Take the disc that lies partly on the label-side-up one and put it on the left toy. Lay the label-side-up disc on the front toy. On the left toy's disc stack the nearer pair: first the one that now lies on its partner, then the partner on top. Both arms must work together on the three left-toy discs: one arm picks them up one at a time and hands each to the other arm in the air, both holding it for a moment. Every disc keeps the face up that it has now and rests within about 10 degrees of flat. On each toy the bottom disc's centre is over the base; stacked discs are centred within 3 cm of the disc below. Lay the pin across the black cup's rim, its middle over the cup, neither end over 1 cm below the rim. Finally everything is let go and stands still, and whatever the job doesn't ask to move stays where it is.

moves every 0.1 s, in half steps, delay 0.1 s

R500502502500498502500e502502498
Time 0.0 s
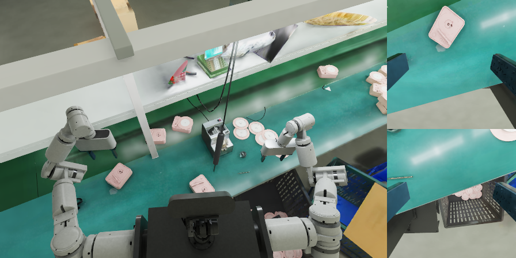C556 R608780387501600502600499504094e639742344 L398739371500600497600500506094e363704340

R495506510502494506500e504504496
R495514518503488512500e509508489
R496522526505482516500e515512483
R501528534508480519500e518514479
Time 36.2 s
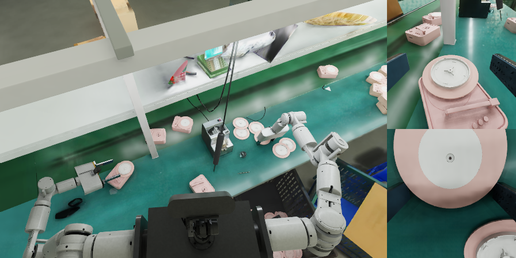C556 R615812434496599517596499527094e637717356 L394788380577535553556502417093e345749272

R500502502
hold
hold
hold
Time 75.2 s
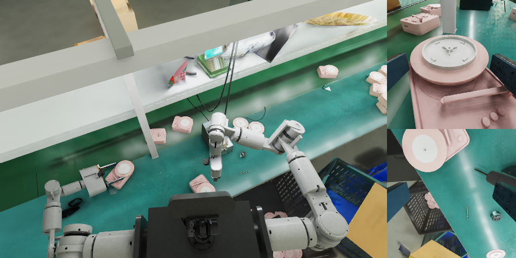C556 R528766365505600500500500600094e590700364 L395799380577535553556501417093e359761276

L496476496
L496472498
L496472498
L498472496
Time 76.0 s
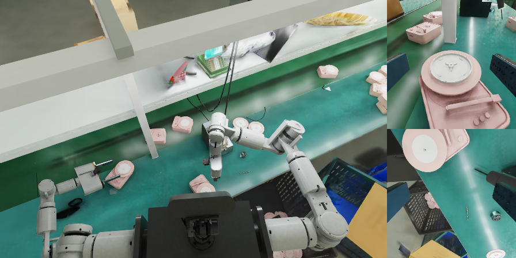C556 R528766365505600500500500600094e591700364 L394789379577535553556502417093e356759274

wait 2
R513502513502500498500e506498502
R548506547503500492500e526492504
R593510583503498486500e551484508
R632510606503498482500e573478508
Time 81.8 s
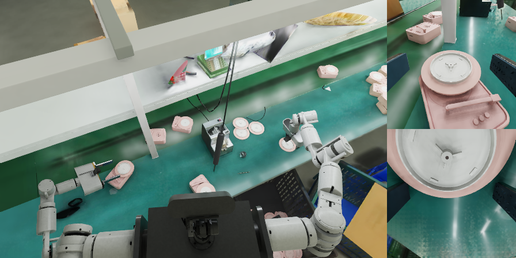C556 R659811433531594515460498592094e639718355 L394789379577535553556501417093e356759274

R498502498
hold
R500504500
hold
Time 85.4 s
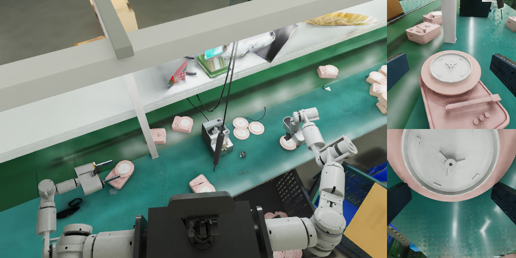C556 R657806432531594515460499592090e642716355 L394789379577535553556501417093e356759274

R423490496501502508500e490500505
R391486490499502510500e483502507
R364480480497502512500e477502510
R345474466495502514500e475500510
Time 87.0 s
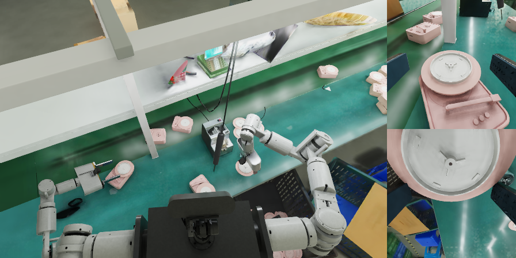C556 R579782378525597503463507593090e623716361 L394789379577535553556501417093e356759274

R499496490e496500500
hold
hold
hold
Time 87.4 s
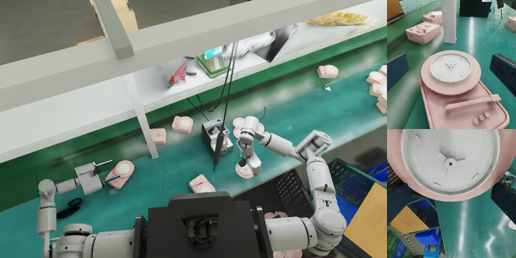C556 R578781376525597504462506592090e621716361 L394789379577535553556501417093e356759274

hold
R486498501500502500500e484498503
R450496500500512502500e455492509
R406490497500522504500e419482514
R369484492502528506500e389474513
R348480481504534506500e370466506
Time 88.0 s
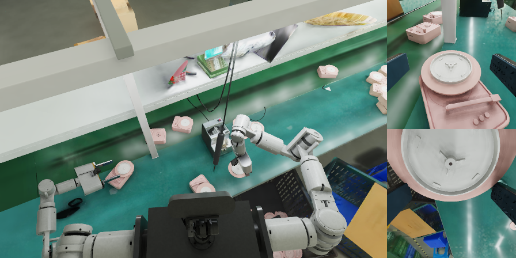C556 R565779375524597501474506596090e610714363 L394789379577535553556501417093e356759274

R343478470504536506500e363462492
R351478461504534504500e366460482
R372480458504530502500e382462473
R403484461504524500500e408468473
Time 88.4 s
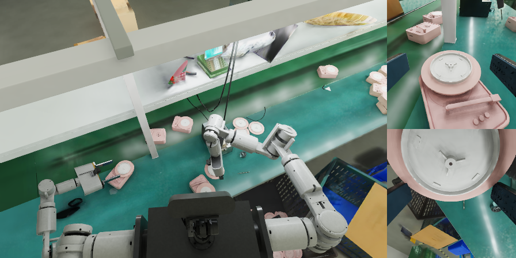C556 R534775369521598498501502600090e584707362 L394789379577535553556501417093e356759274

R444490474502514500500e444480480
R477496488e479492492
R496500498
hold
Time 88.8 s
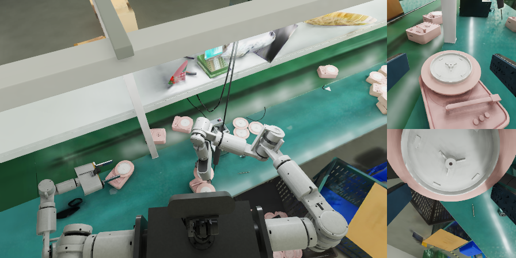C556 R523773365520598498509501600089e573703358 L394789379577535553556501417093e356759274

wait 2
L510502501498502498500e502502506
L542508505496506496500e509508519
L583512510492514495500e519514533
L621510515489520493500e530518552
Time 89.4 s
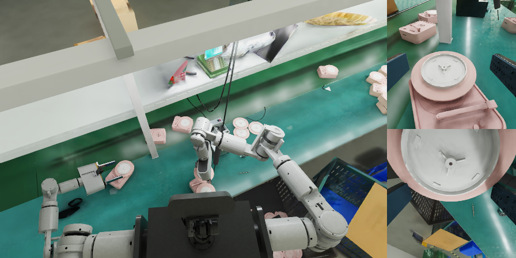C556 R523773365521598498510500600089e573703358 L400791379580535549553497415093e358760277

L652504517489524493500e539520565
L679494510492530495500e548518577
L697480505494534498500e557514588
L704468496496538500500e563506595
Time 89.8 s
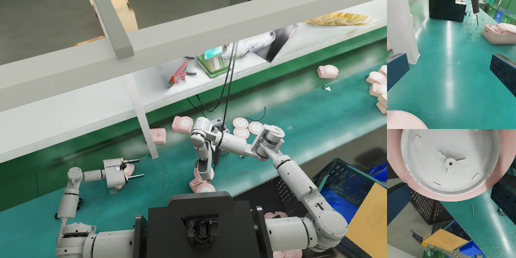C556 R523773365521598498510500600089e573703358 L433791381589535530535488407093e366763291

L704456486500540504500e568498601
L695448475505538508500e570488597
L678442464509536509500e569482589
L657444458513532511500e566476581
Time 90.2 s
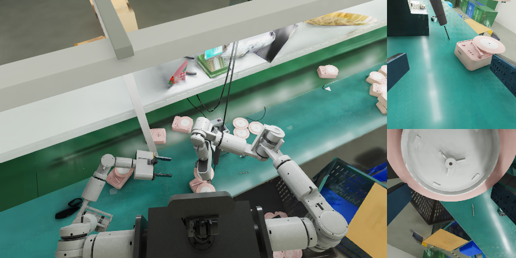C556 R523773365521598498510500600089e573703358 L475783377592538504509489401093e380763311

L633448458513528511500e560472572
L605456462513524509500e551472558
L574468468511516507500e537476541
L543482481506510504500e522486522
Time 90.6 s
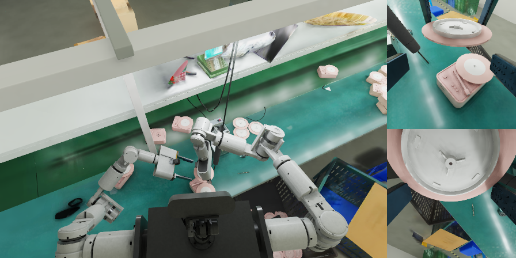C556 R523773365521598498510500600089e573703358 L501773369588545490490497401093e391758324

L515492493e509494509
hold
hold
hold
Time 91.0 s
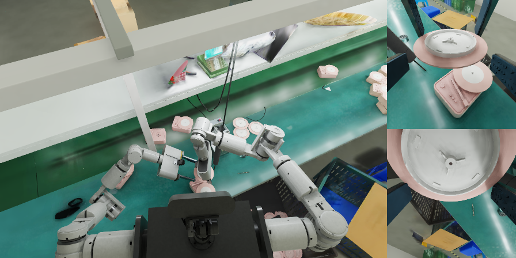C556 R523773365521598498510500600089e573703358 L505771367588546488487499401093e394756327

hold
L504500500
L508500497502498500500
L508500497
L506500498
L506502498
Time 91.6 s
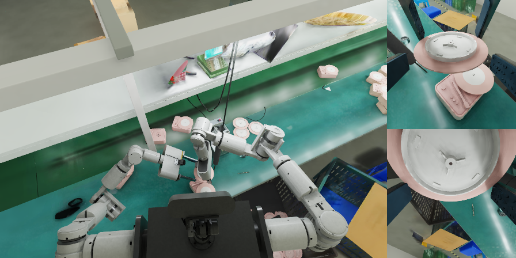C556 R523773365521598498510500600089e573703358 L506770367588547489488500401093e394756327

L504500498
L504500498
L506500500500498500500
L506500500
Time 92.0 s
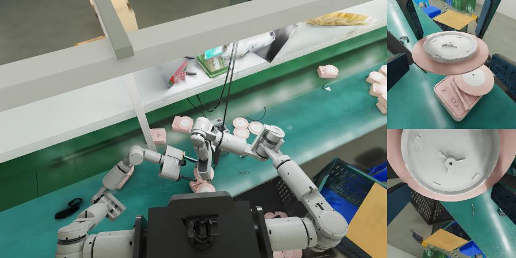C556 R523773365521598498510500600089e573703358 L507771367588547490488500401093e395757327

hold
L504500498
L504500498
L504500500
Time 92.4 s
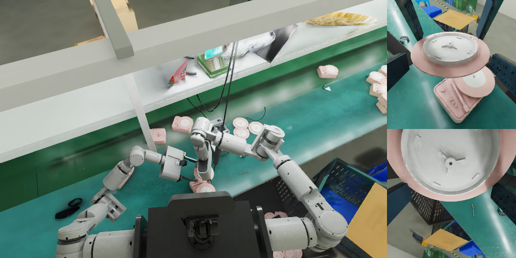C556 R523773365521598498510500600089e573703358 L507771367588547490489500401093e395757326

L504502500
L506502500
L506500500
Le492496503
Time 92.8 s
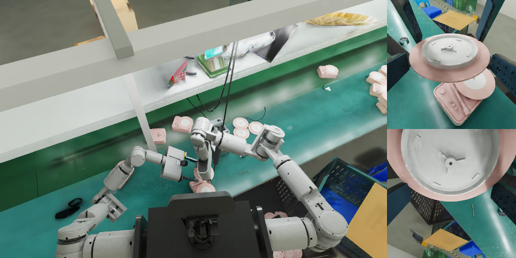C556 R523773365521598498510500600089e573703358 L509771366588547490489500401093e396757326

Le490496503
hold
hold
hold
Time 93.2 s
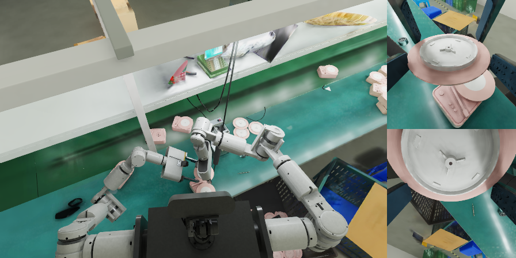C556 R523773364521598497510501600089e573703358 L509771366588546490489500401093e396757327

L500500500502500500495
L500500500502500500495
L500500500500500500494
L500500500500500500495
L500500500500500500495
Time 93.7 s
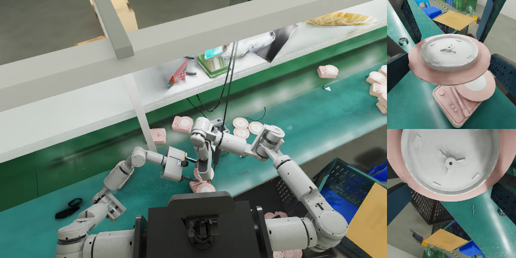C556 R523773364521598497509501600089e573703358 L509771366588546490489500401090e395757327

L500500500500500500507
hold
hold
hold
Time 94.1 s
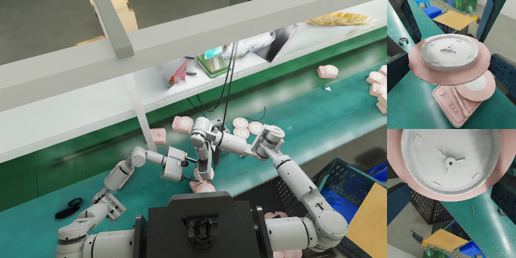C556 R523773364521598497509501600089e573703358 L509771366588546490489500401090e395757327

R500498500500500500514 L500500500500500500504
R500500500500500500505
hold
hold
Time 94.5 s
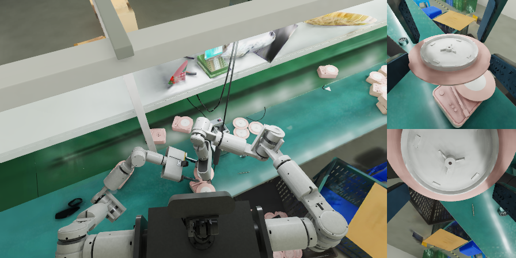C556 R523773365521598498509501600093e573703358 L509771366588546490489500401090e395757327

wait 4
R504500500
R506500500
R508500499
R506500500
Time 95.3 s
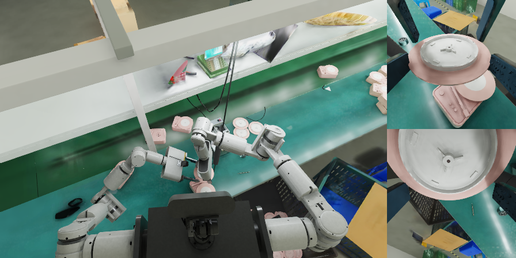C556 R524773365520598498510500600093e574703359 L509771366588546490489500401090e395757327

R506500500
R506498500
R506498500
R504498500
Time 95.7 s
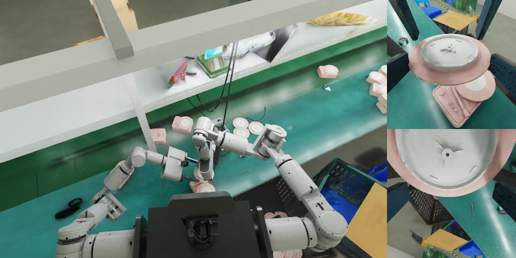C556 R525773365520598498510500600093e575703359 L509771366588546490489500401090e395757327

R504498500
R504498500
R504498500
R504496500
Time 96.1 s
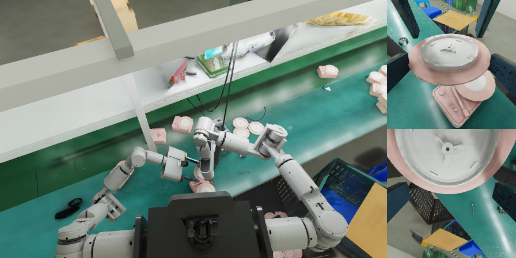C556 R526773365520598498510500600093e576703359 L509771366588546490489500401090e395757327

R504496500
R504498500
R504498500
R504498500 Le490494503
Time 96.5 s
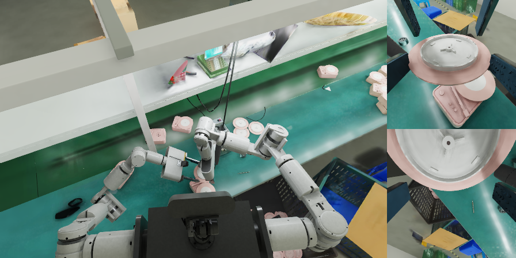C556 R527772365521598498510500600093e576703360 L509771366588546490489500401090e395757327

Le490494503
hold
hold
hold
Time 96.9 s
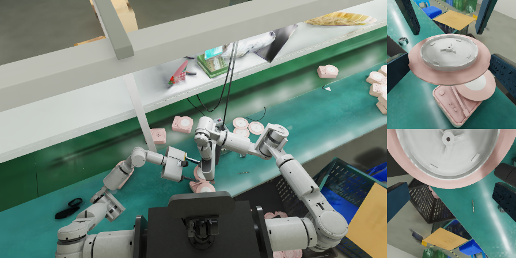C556 R527772364521598498510500600093e577703360 L509771366588547490489501401090e394756327

hold
L492502505500498500500e494502496
L475508516496494498500e487508487
L450518528494488494500e476516474
L425528538491484493500e463522461
L401538546489480493500e456524451
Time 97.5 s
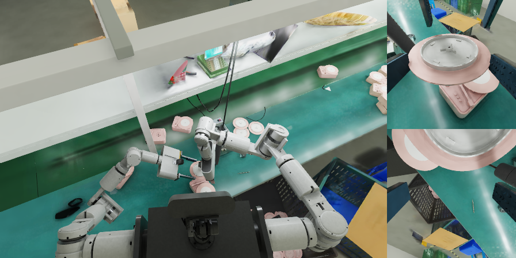C556 R527772364521598498510500600093e577703360 L502773371590544495495499400090e391758323

L379542549489474493500e449524440
L357544545489470493500e445524430
L338546538491470493500e442520422
L326544531495468492500e444514420
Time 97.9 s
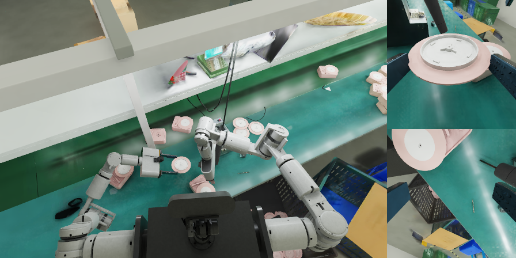C556 R527772364521598498510500600093e577703360 L475781381592539510514492401090e380763310

L317540522498466494500e443508416
L314532510502468498500e447502416
L318522502504470500500e452496421
L327512493506472502500e456492425
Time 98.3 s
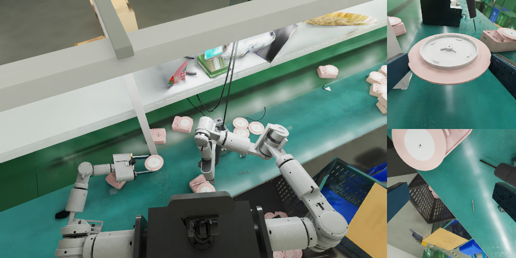C556 R527772364521598498510500600093e577703360 L436788385588535531536491407090e369764293

L340502486508474503500e461488431
L364496482510478503500e467488440
L390492482508482505500e474488454
L421490486506488504500e481490467
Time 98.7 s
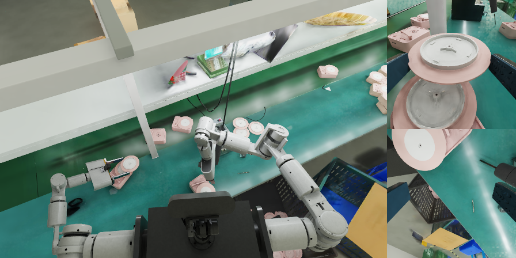C556 R527772364521598498510500600093e577703360 L405789383580534549552498415090e362763280

L453494492504494502500e489492483
L482498497e496498494
hold
hold
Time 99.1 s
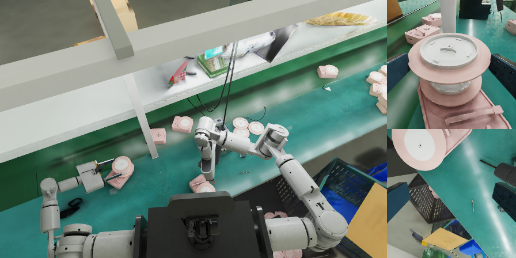C556 R527772364521598498510500600093e577703360 L396788381578534553556501417090e359761277

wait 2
L500512500
L500524500
L500528500
L500528500
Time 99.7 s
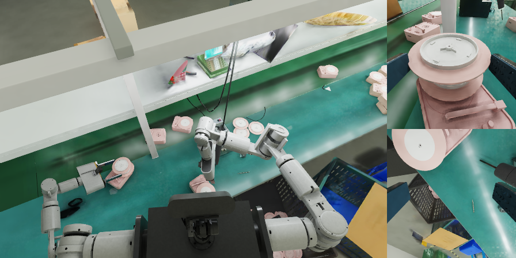C556 R527772364521598498510500600093e577703360 L396791381578534553556501417090e360762277

L500518500
L500518500
L500522500
L502514500
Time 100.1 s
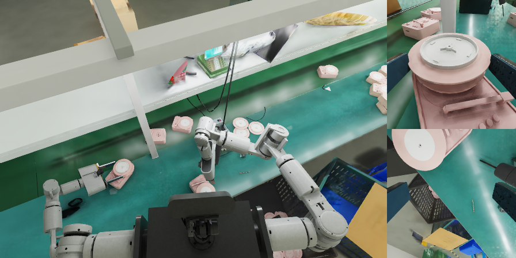C556 R527772364521598498510500600093e577703360 L396796381578534553556501417090e361762277

L500508500
L500508500
L500506500500500502514
hold
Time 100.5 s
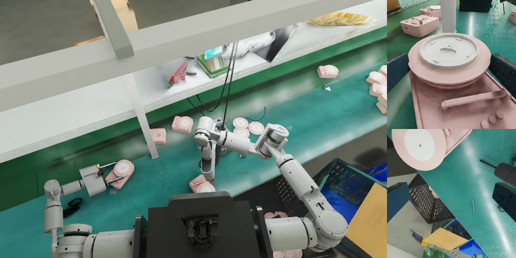C556 R527772364521598498510500600093e577703360 L396798380578534553556501417090e362763277

hold
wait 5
L496496498
L492494495
L494484494
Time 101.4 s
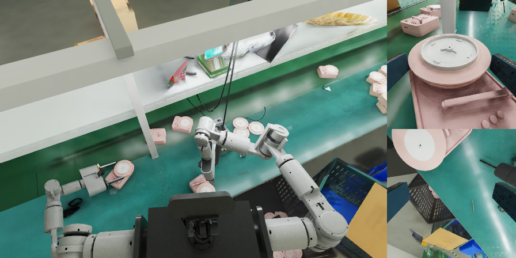C556 R527772364521598498510500600093e577703360 L395798381577535553556501417093e361763277

L496474496
L496472498
L496472498
L498472498
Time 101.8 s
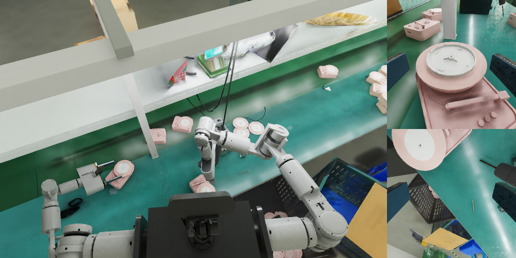C556 R527772364521598498510500600093e577703360 L394793380577535553556501417093e360762276

L498472496
L498482498
L498494500
hold
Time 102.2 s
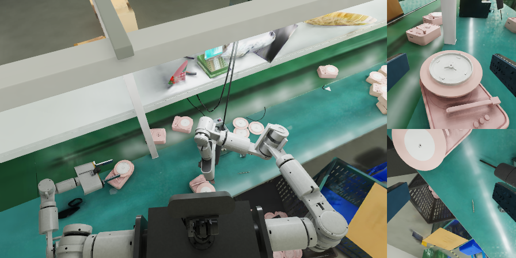C556 R527772364521598498510500600093e577703360 L394788380577535553556502417093e359761275

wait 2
R510504505500496502500e514504505
R532514522501490508500e553518516
R559526536503484514500e594532523
R575532536503482516500e616538519
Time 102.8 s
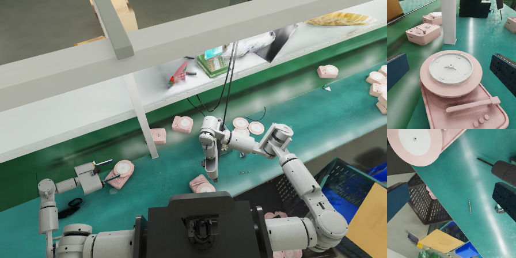C556 R532774367517599500504500600093e584705362 L394788380577535553556502417093e359761275

R574530528503482514500e611534512
R551520516503488508500e574522502
R523508506e530508500
R504502502
